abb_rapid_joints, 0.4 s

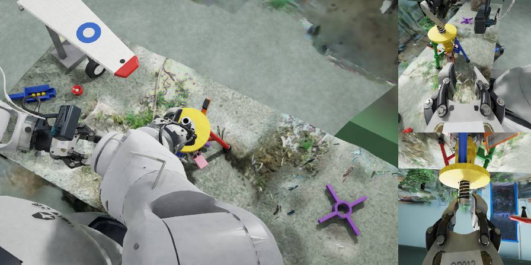R joints -124 95 129 -122 -64 -34 26, 419 -44 214, 66 -1 -75, -3 100 -4, 26. L joints 106 -26 -70 -133 47 -23 -10, 285 81 184, 34 -88 -34, -93 -36 0, 38. Camera 176 -213 956, 30 17 -94, 48 -88 0
T_ROB_R: MoveAbsJ [-124.0,95.4,129.1,-121.6,-64.1,-34.2,25.6], vmax, fine, tool0;
T_ROB_R: g_MoveTo 26.2;
T_ROB_L: MoveAbsJ [106.2,-26.5,-69.9,-132.7,46.9,-23.5,-10.3], vmax, fine, tool0;
T_ROB_L: g_MoveTo 37.8;

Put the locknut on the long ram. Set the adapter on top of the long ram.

T_ROB_R: MoveAbsJ [-124.1,95.4,129.1,-121.6,-64.1,-34.1,25.2], vmax, fine, tool0;
T_ROB_R: g_MoveTo 41.2;
T_ROB_L: g_MoveTo 38.0;
